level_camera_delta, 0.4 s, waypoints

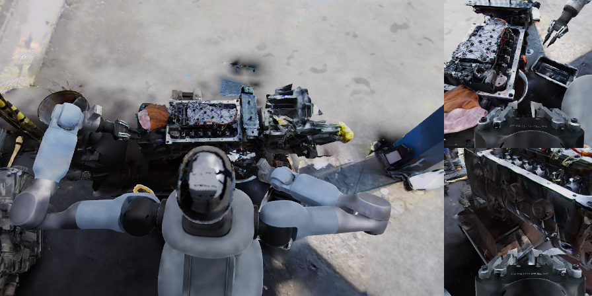R 84 1240 543, -63 61 48, 60 0 80, 24. L -353 1039 593, 70 71 12, 16 0 -99, 23. Camera 1813, 1 89 46, 100 -1 0

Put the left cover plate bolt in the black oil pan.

R407379543499510500499 L500500500500500500501
